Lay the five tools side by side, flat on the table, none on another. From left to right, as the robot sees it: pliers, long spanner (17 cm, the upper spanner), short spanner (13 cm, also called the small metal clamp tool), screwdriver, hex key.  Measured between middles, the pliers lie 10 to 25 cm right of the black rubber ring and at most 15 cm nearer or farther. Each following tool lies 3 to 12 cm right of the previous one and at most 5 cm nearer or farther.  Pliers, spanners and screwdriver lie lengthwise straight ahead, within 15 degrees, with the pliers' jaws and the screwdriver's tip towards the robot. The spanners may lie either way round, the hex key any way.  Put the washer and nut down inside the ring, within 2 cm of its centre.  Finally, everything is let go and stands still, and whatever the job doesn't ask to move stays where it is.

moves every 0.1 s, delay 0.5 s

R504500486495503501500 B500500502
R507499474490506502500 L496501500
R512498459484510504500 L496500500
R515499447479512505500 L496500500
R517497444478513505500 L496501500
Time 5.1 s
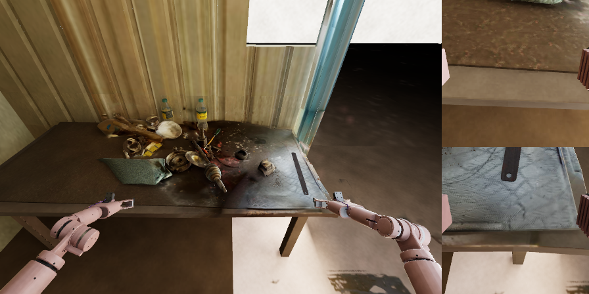C538 R617677385501565576600499500081e618626256 L395678385501565576600496502082e389625256 E500537

R518496445478514505500 L498500500
R517497445478513504500
R517497447479513504500
R513497461485510503500
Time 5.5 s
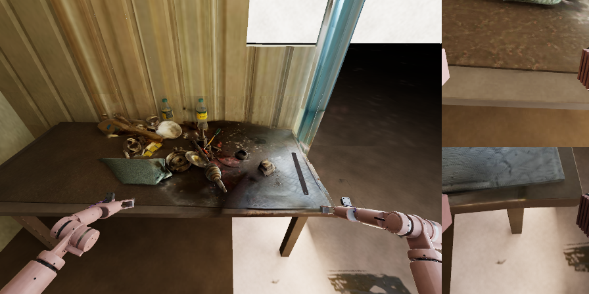C538 R622679366506582557599502486081e615626257 L395678385501565576600496502082e389625256 E500537

R509497475490506502500
R504498488495503501500
R501498499
R500498501
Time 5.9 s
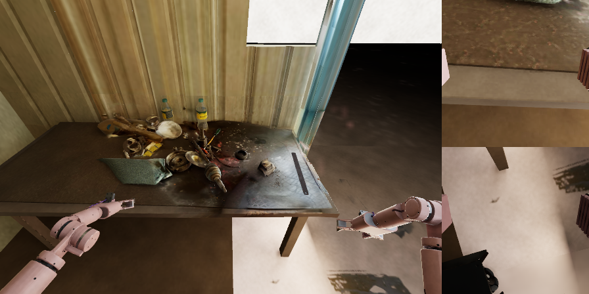C538 R629679341508597524594501466081e616626262 L395678385501565576600496502082e389625256 E500537

R500498502
R499499502
hold
hold
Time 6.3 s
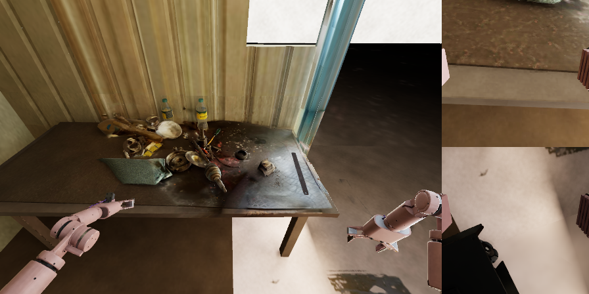C538 R632678335507599515592499460081e618625265 L395678385501565576600496502082e389625256 E500537

B505501503
B510502507
B515503509
B519503511
B520504512
B520504513
B520504513
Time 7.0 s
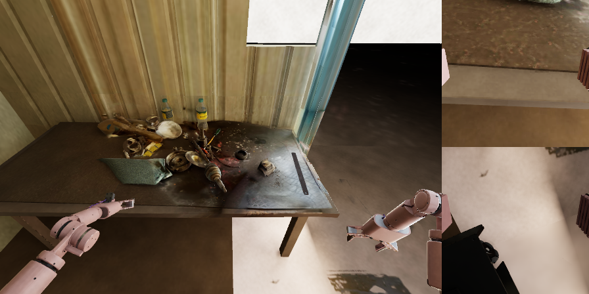C538 R631678336507598516592499461081e617625268 L394678385501565576600496503082e388625256 E500537

B520504513
B519504512
B519504512
B519504513
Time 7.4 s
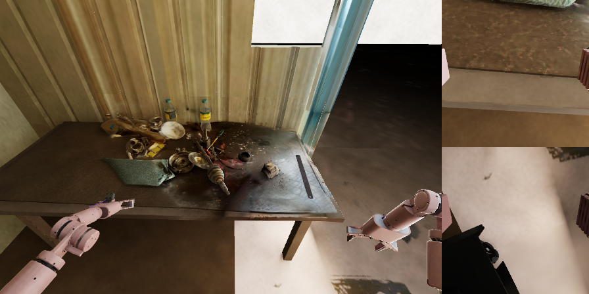C538 R627676338507598516592500461081e614623268 L390676385500565576600496503082e385623256 E500537

B520504513
B520504513
B520504512
B520504512
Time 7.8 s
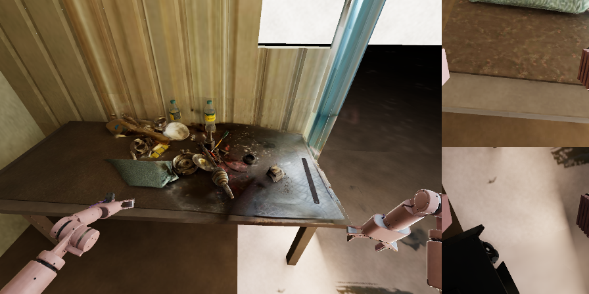C538 R628681334507598516592500461081e615628264 L391681382500565576600496503082e386628253 E500537

B520504513
B520504513
B520504513
B520504513
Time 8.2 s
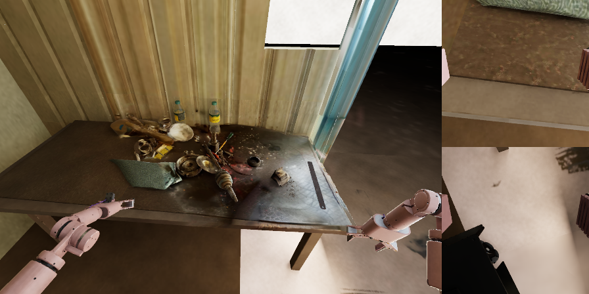C537 R626680338507598516592500461081e612627268 L388680386500565576600496503082e384627257 E500537

B520503513
B520503513
B520503512
B520504512
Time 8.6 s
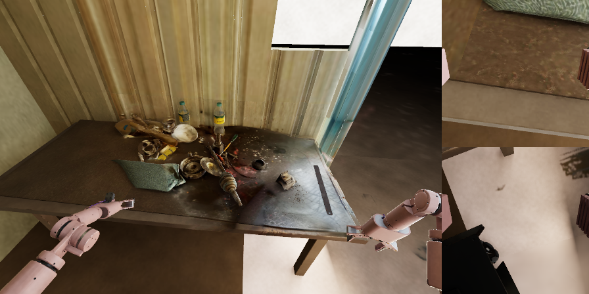C538 R628682335507598516592500460081e614629265 L391682384501565576600496502082e385629255 E500537

B520504512
B520504513
B520504513
B519504513
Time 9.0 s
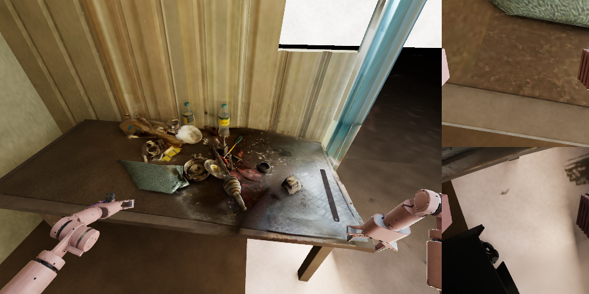C538 R627681337507598516592500460081e613628268 L390681387501565576600496502082e384628258 E500537

B519504513
B519504513
B520504513
B520504512
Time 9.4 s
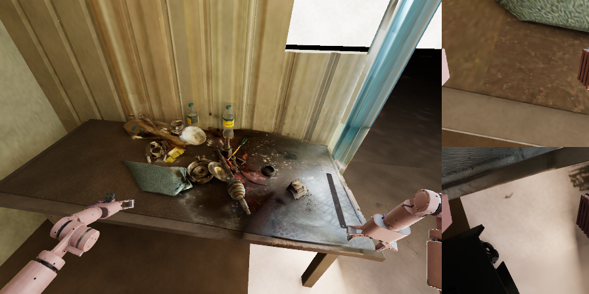C538 R628683332507598516592500460081e614630262 L391683382501565576600496502082e385630253 E500537

B520503512
B520503512
B520503513
B520504513
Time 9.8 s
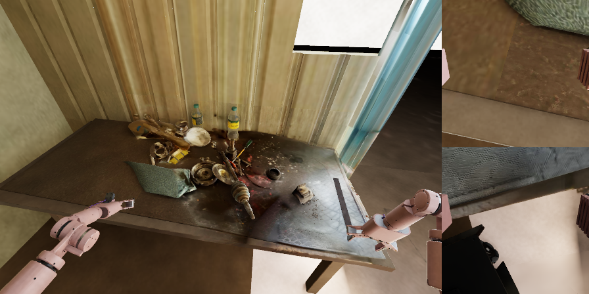C538 R627683337507598516592500460081e613631267 L390683387501565576600496502082e384630258 E500537

B520504513
B520504513
B520504512
B520504512
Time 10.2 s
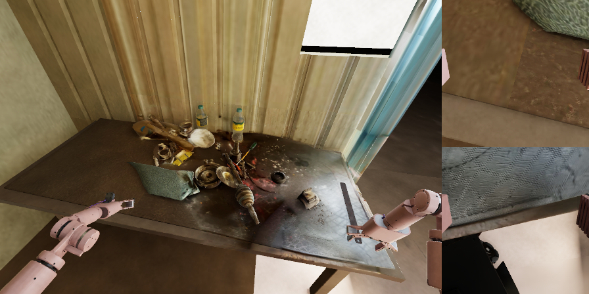C538 R627681337507598516592500460081e613628267 L390681386501565576600496502082e385628257 E500537

B520504512
B520504513
B520503513
B520503513
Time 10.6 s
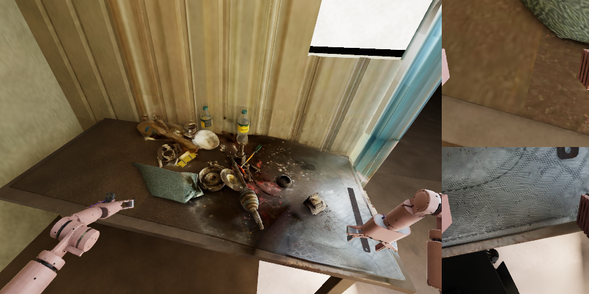C538 R628679337507598516592500461081e615627267 L391679386501565576600496502082e386626257 E500537

B520503513
B520504513
B520504513
B520504513
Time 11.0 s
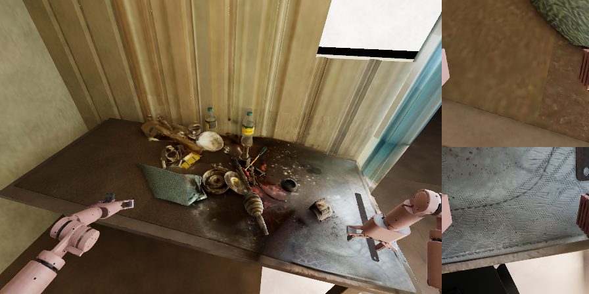C538 R627677337507598516592500461081e614624267 L390677385501565576600496503082e385624256 E500537

B520504512
B520503512
B519503513
B519503513
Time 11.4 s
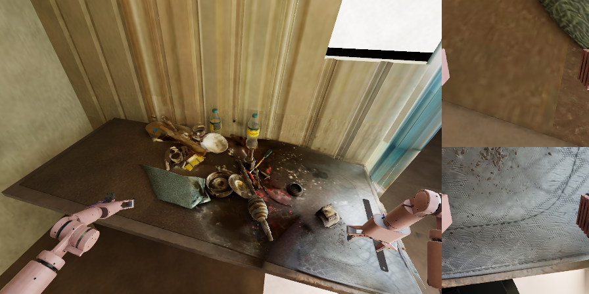C538 R625679337507598516592499461081e612627267 L388679385500565576600496503082e383626256 E500537

B520504513
B520504513
B520504513
B520504512
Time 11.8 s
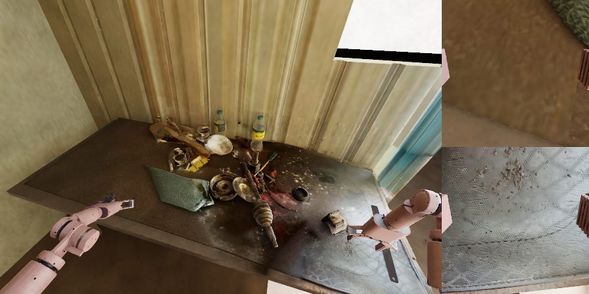C538 R627678338507598516592499461081e614625268 L390678386500565576600496503082e385625257 E500537

B520503512
B520503512
B520503513
B520503513
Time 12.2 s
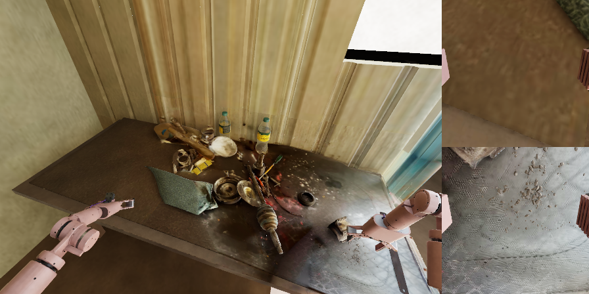C538 R629680337507598516592499461081e615627267 L392680385500565576600496503082e387627256 E500537

B520504513
B520504513
B520504513
B520503512
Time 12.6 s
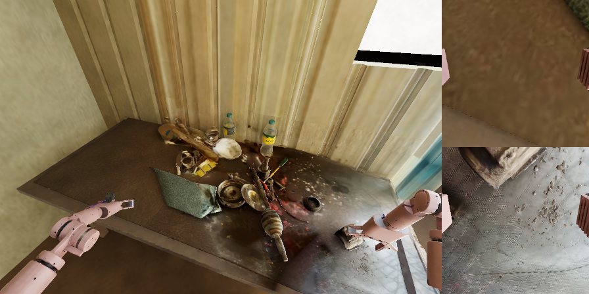C538 R628684340507598516592499461081e615631271 L391684387500565576600496503082e386631258 E500537

B520503512
B520503512
B520503513
B520504513
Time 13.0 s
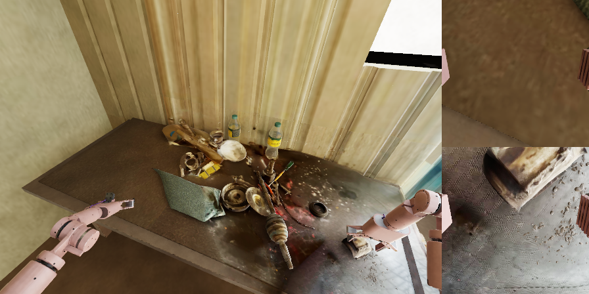C537 R627679340507598516592499460081e613626271 L391679391501565576600496502082e385626262 E500537

B520504513
B520504513
B520503513
B520503513
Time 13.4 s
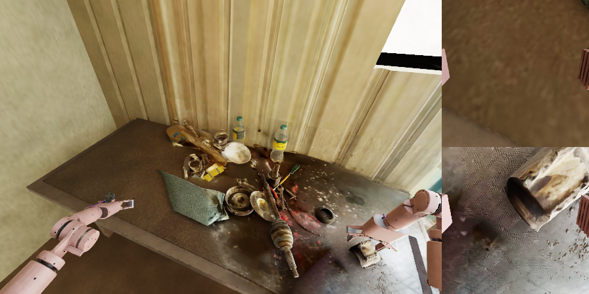C538 R626680333507598516592499460081e612627264 L390680384501565576600496502082e383627255 E500537

B520503513
B520503513
B520503512
B520503512
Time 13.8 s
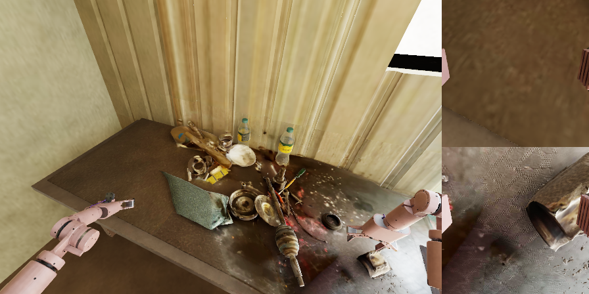C538 R629682336507598516592499461081e615629267 L392682386501565576600496502082e386629257 E500537

B520504512
B520504513
B520504513
B520503513
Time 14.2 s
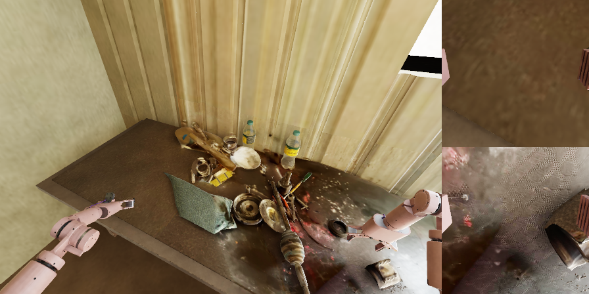C538 R629683336507598516592499461081e615630266 L391683383500565576600496503082e387630254 E500537

B520503513
B520503513
B520503513
B520503512
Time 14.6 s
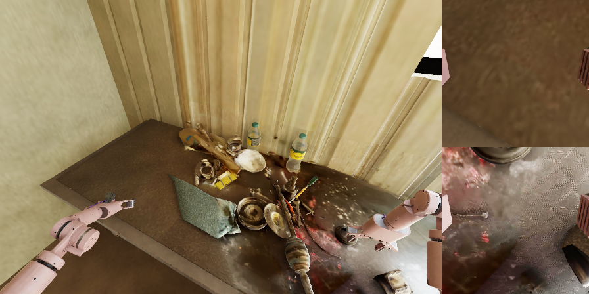C537 R629679340507598516592499461081e616626270 L392679387500565576600496503082e387626258 E500537

B520503512
B519503512
B519503512
B519503513
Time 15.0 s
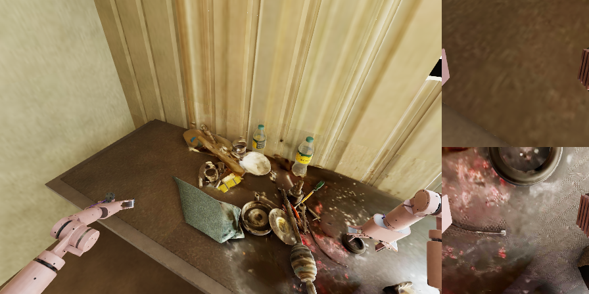C538 R628681335507598516592499460081e614629266 L391681385501565576600496502082e386628256 E500537

B520503513
B520504513
B520504513
B520504513
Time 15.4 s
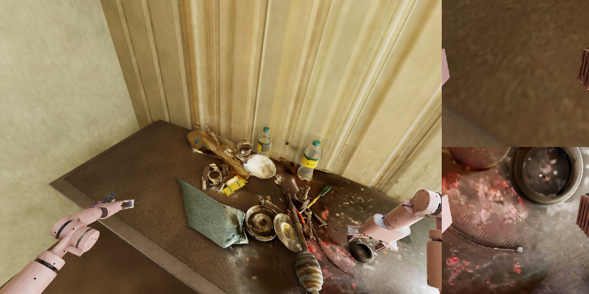C538 R628681339507598516593499462081e615628269 L390681384499565576600496504082e387628255 E500537

B520503513
B520503512
B520503512
B520503512
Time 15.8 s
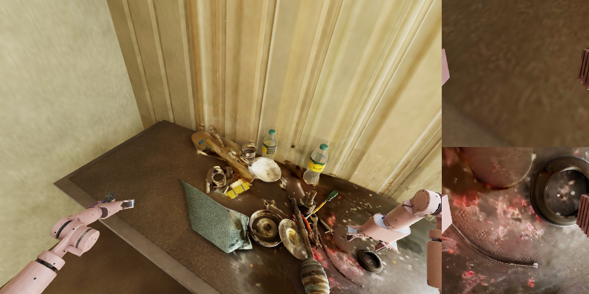C538 R628680334507598516592499460081e614627265 L391680385501565576600496502082e385627256 E500537

B520503513
B520503513
B520503513
B520503513
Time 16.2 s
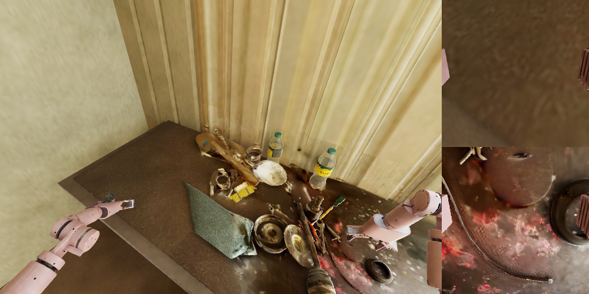C538 R632678333507598516592499461081e619626264 L395678382501565576600496503082e390625253 E500537

B520503513
B520503513
B520503513
B520503513
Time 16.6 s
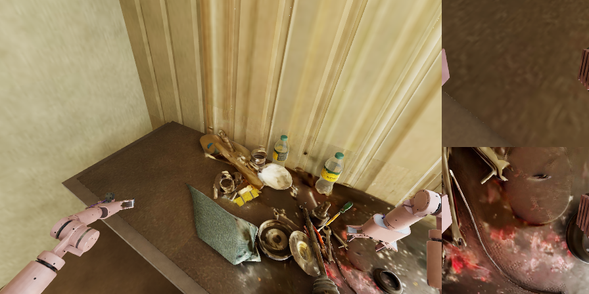C538 R625681337507598516592499461081e612628267 L388681385500565576600496503082e384628256 E500537

B520503512
B515502509
B510501506
B506501503
